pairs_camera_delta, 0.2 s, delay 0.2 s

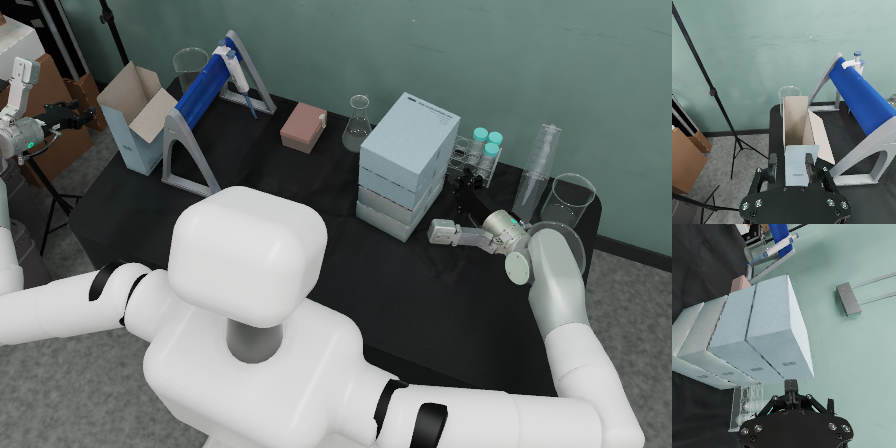R 241 -92 1267, -44 -64 63, 16 -75 -65, 0. L -551 -249 1343, 38 -46 80, 91 36 -23, 38. Camera 1255, 0 -55 -83

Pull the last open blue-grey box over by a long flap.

R: position x=+0 y=+0 z=+0 | L: position x=-10 y=-4 z=+2 rotation rx=-0.6 ry=-0.1 rz=-1.2 grip=+1
